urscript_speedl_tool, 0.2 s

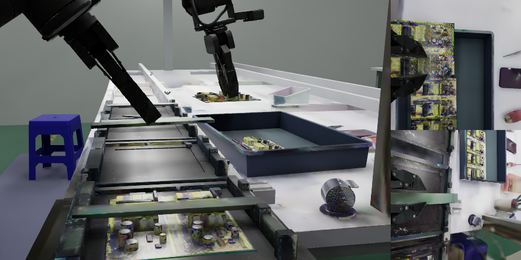R -70 108 630, 59 80 15, 24 0 -97, 24. L 91 127 1066, 24 97 6, 25 0 -97, 35. Camera 254, 0 21 98, 100 0 0

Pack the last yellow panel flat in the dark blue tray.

speedl(in_tool([-0.020, -0.002, 0.032, 0.02, 0.01, 0.00]), a=5) # right
rq_move(255) # right
speedl(in_tool([0.014, 0.005, 0.058, 0.00, 0.01, 0.00]), a=5) # left
rq_move(255) # left
